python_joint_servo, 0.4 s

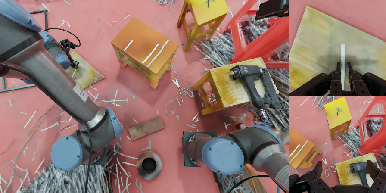R joints -73 -55 -111 -77 81 14, 377 -338 615, 48 -2 -88, -1 -100 2, 88. L joints -52 -133 -116 -21 90 53, 497 489 32, 0 0 -100, -27 -96 0, 15. Camera 80 -9 940, 23 2 -97, 2 -100 -2
right.servo_j([-1.272, -0.951, -1.936, -1.347, 1.413, 0.245])
right.gripper.move(0.088)
left.servo_j([-0.907, -2.324, -2.027, -0.359, 1.571, 0.917])
left.gripper.move(0.015)

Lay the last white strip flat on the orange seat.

left.servo_j([-0.907, -2.351, -2.021, -0.338, 1.571, 0.917])
left.gripper.move(0.014)
